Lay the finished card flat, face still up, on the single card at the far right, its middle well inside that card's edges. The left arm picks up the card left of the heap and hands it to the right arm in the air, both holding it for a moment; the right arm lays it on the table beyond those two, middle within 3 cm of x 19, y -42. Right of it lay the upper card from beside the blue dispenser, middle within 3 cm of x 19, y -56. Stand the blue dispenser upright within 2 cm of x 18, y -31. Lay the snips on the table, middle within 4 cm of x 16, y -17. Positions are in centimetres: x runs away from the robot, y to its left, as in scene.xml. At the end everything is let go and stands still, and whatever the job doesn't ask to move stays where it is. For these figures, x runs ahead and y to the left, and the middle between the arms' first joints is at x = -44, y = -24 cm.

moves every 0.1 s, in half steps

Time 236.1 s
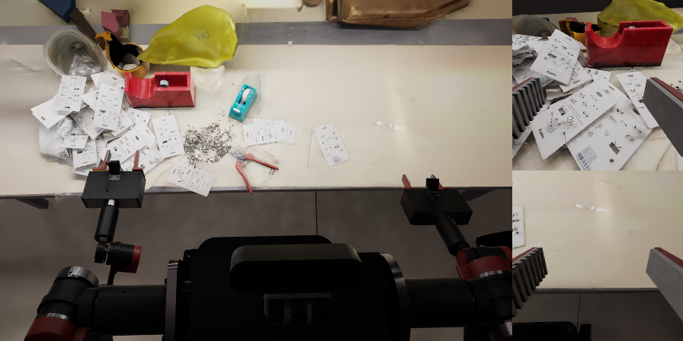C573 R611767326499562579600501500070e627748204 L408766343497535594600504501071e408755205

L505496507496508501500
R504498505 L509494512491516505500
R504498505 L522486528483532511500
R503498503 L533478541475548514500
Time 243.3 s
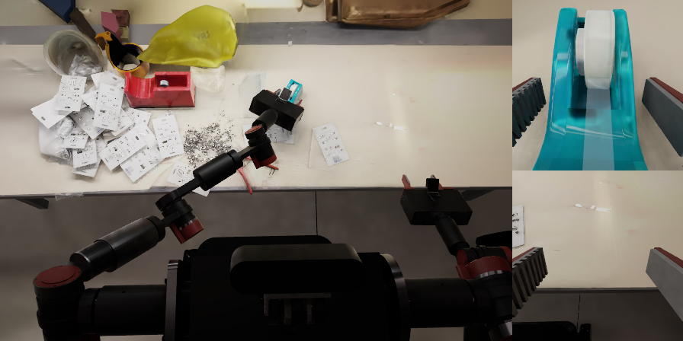C573 R611768326499562579600501500070e627748203 L527792400537564568588500452070e451733298

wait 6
L494490490
L488480481
L480464459
L467450442496498501500
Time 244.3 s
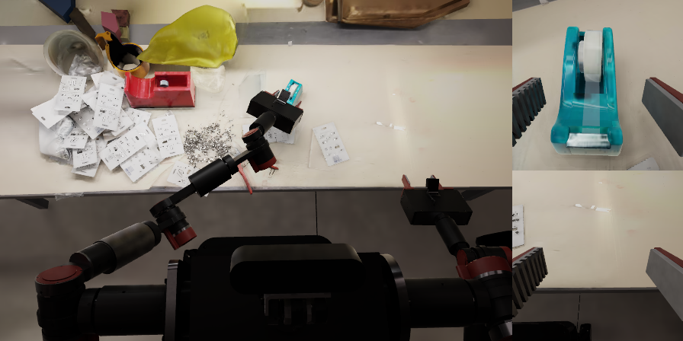C573 R611768326499562579600501500070e627748203 L524784394537563568588500452070e446739295

L455458423483490506500
L451466412472484511500
L449476400460476513500
L444484393453470516500e557488482
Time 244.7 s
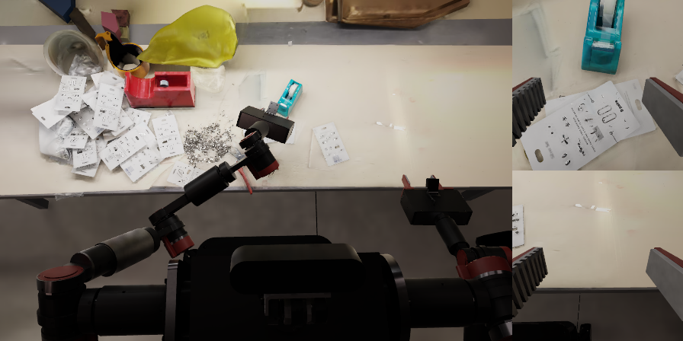C573 R611768326499562579600501500070e627748203 L512778375521581555594498466070e446743290

L446490394460462513500e558492473
L449498395467456508500
L447512396476448505485
L448518398484440502485
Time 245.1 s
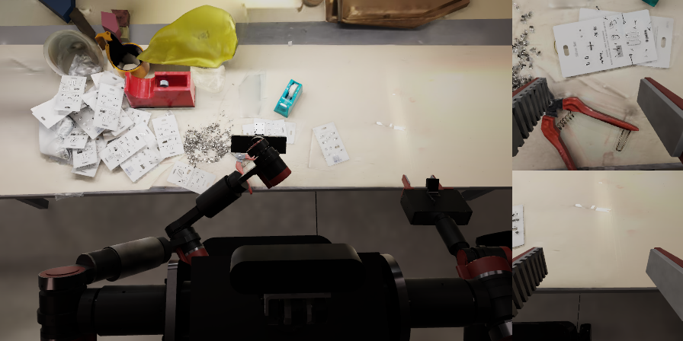C573 R611768326499562579600501500070e627748203 L501779353500592539600499503059e456744282

L449526402489442500483
L454526408494442500490
L467520436496458500492
L480512460496476500500
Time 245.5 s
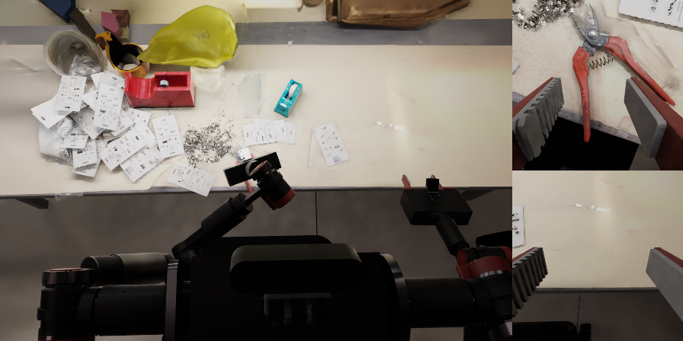C573 R611768326499562579600501500070e627748203 L493783338487594533593499537043e459748271

L491506482498490501500e496504495
L498502494e493502505
hold
hold
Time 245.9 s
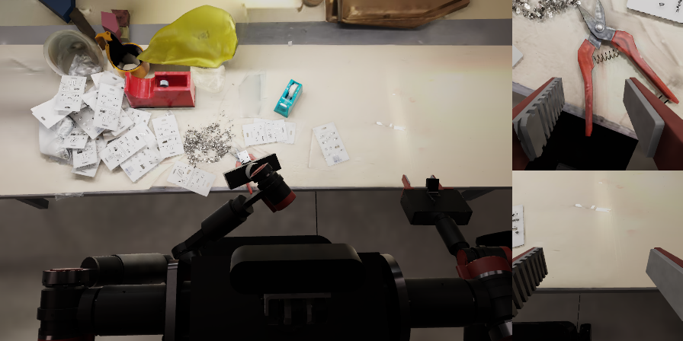C573 R611768326499562579600501500070e627748203 L492783336487594532592499540042e458749271

hold
L494512502
L491524505
L488544507
L485562506
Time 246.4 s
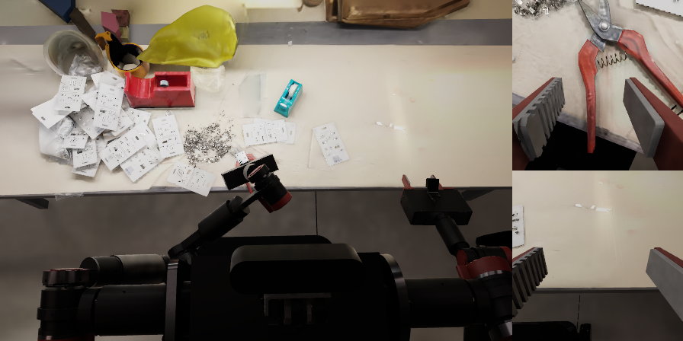C573 R611768326499562579600501500070e627748203 L491790337487594532592499540042e456750270

L490552502
L496538500
L500518500500500500460
L499506498500500500460
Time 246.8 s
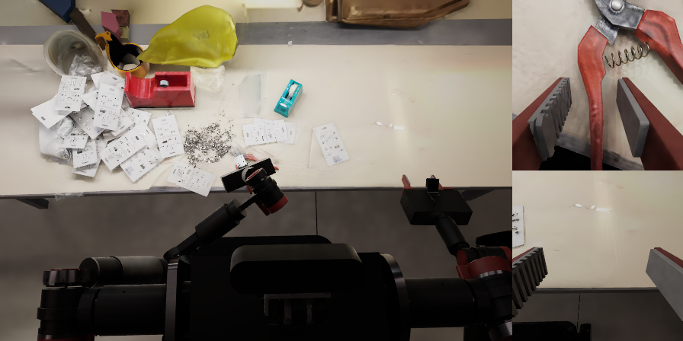C573 R611768326499562579600501500070e627748203 L490796338487594532592500540026e453753269

L500500500500500500468
L500500500500500500480
L500500500500500500484
L500500500500500500484
L500500500500500500484
L500486500
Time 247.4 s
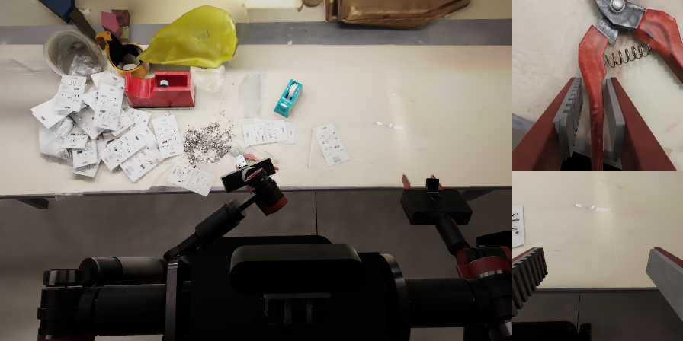C573 R611768326499562579600501500070e627748203 L489796337487594532592500540016e453752269

L500470500
L500464500
L501464502
L501480502
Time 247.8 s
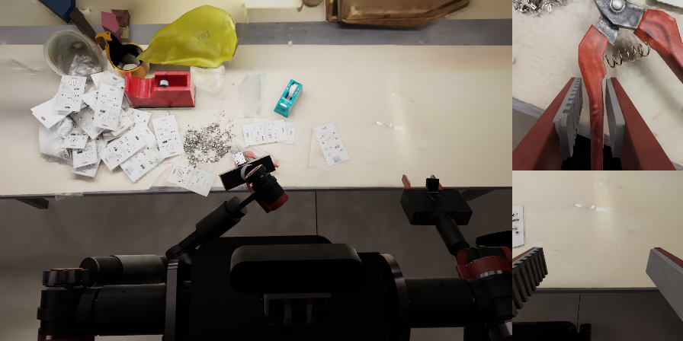C573 R611768326499562579600501500070e627748203 L489790337486594532592500540016e455751270

L500494500
hold
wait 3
L499498515500502500490
L498496529
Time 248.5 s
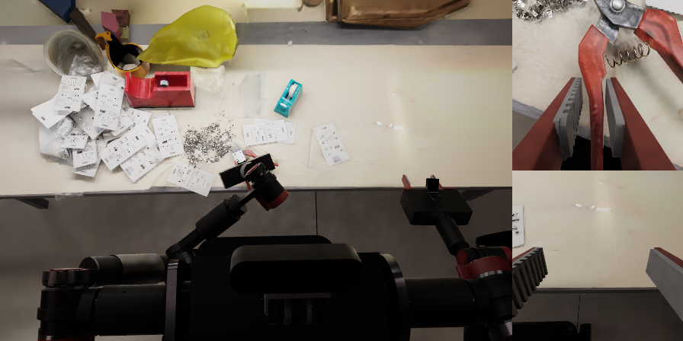C573 R611768326499562579600501500070e627748203 L489789339487594532592500539016e455750272

L493490560500506500490
L489486588500510500490
L486486608502512499490
L486492615502512499490
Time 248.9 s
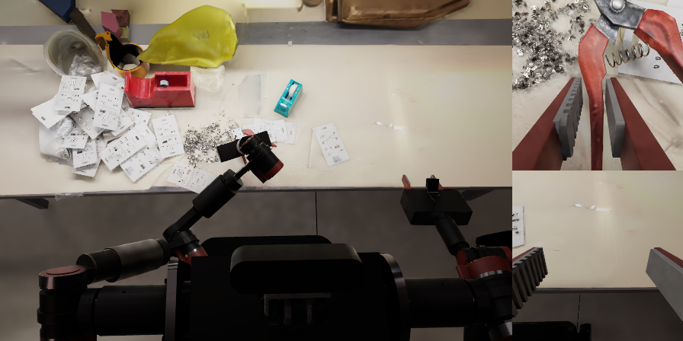C573 R611768326499562579600501500070e627748203 L487787358489594533595500532016e453743284

L486496619502512499490
L487500621502512499490e477438584
L484502620500512500490e479424585
L482502620500512500490
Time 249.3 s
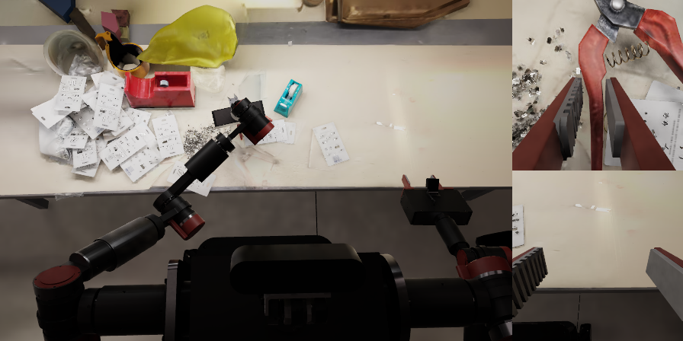C573 R611768326499562579600501500070e627748203 L484789382492594533597500523016e450731300

L490514590502508499490
L494528556
L496534523
L501524508
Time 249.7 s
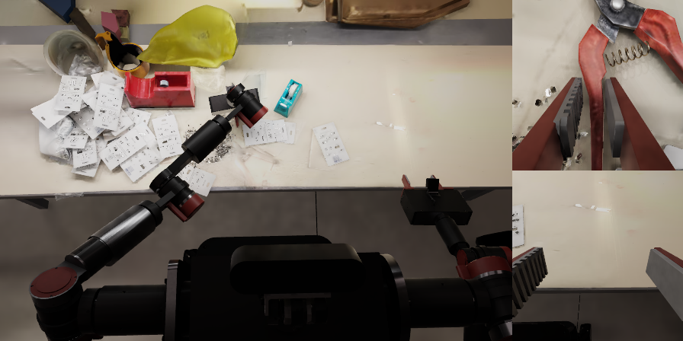C573 R611768326499562579600501500070e627748203 L482795392493594533598500521016e450720307

L503516501500502500519
L503504501500502500519
L500500500500500500515
hold
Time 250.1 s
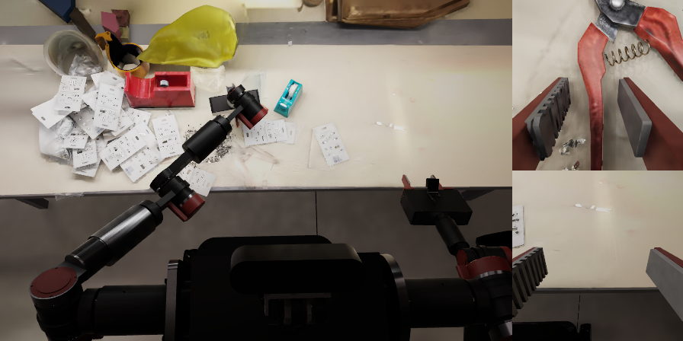C573 R611768326499562579600501500070e627748204 L482796393493594534598500520034e450719307

hold
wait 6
R488502507500496500500 L500486500
R475506514497492499500 L500474500
R447512529497482497489 L506466498502506499500
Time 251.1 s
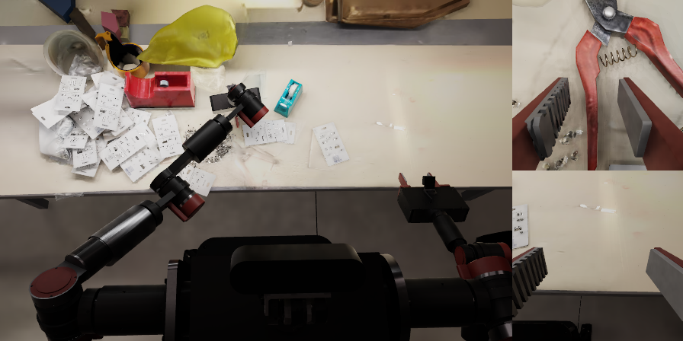C573 R607768329496562578600500504067e626751209 L483792393494594535598499519034e450720307

R425518544495476498489 L509464495502510499500
R406522556495470498485 L517480489504522499500
R393522562494466496490 L529488487507534497500
R390524564494464496486 L531496481507538497489
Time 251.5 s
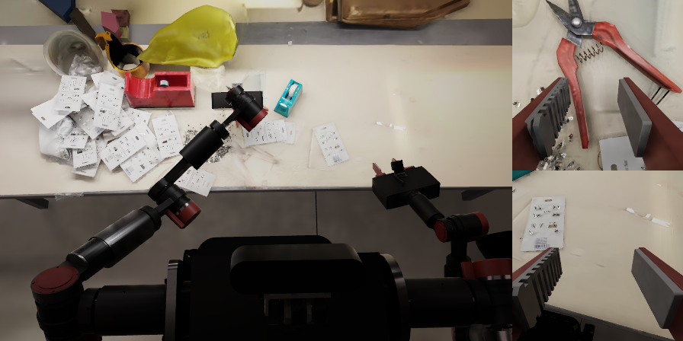C573 R588774340481566572596498527047e624760229 L488787391503592539600498499031e447728304

R390524564494464496490 L533498481507538497489
R391524563492466497485 L533498481507538497484
R391522563492466497490 L533496481507538497488
R390522564495466498486 L533496481507538497483
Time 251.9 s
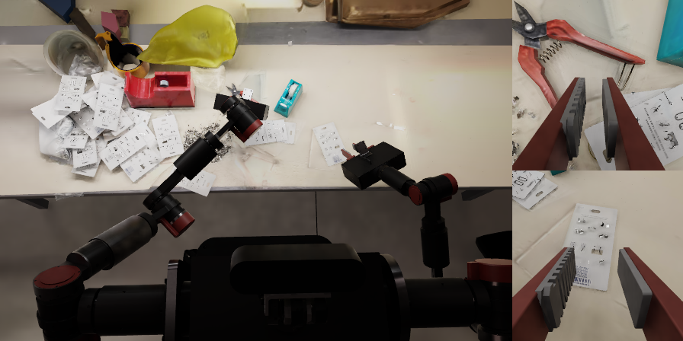C573 R565780353466571561586498551027e617763253 L495786387516590542595497470007e443735300

R391524561495466498490 L533496481507538497488
R389524562492464497485 L534496483507540497500
R389522562492464497490 L534496483507540497500
R399518556495468498492 L536498482507538497500
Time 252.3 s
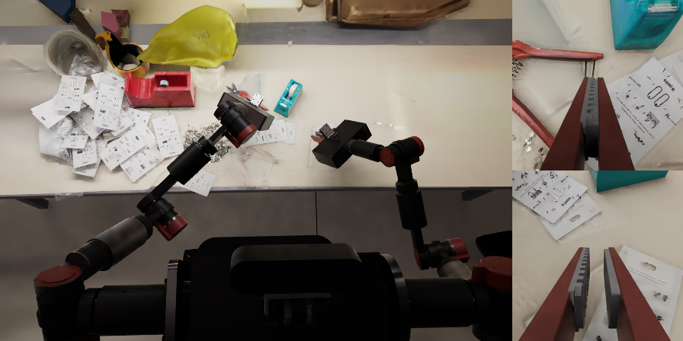C573 R542786366453575546570499572008e608760274 L503785383530587540582498443000e439738299

R412518551495472498500 L534502483507538497500
R439512536497482497494 L527512485506530498500
R461504521497490499500 L520518490506522498500
R482502509 L511512496502512499500
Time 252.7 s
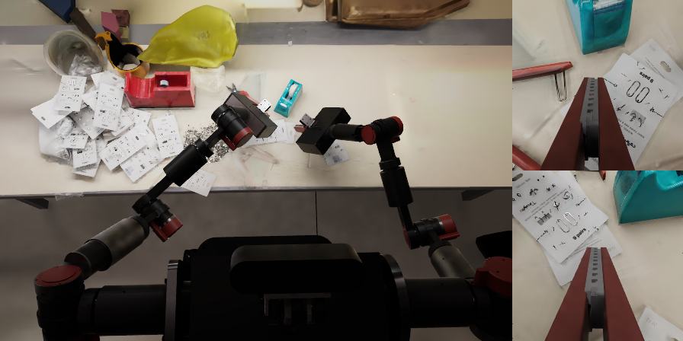C573 R531789372449577538561500580000e601755285 L508787380539584537569500427000e436739299

R494498502 L502504499
hold
hold
hold
R494508502 L497514499
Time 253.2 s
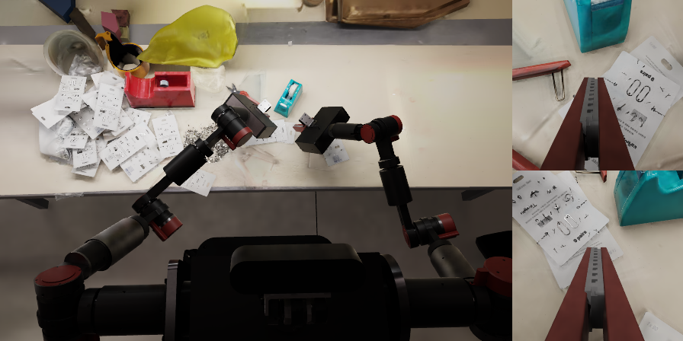C573 R530789372449577538560501580000e600755285 L508788380539584536568500427000e436739299

R491518505 L492528497
R486528508 L492536497
R480536510 L492536497
R487532505 L495530498
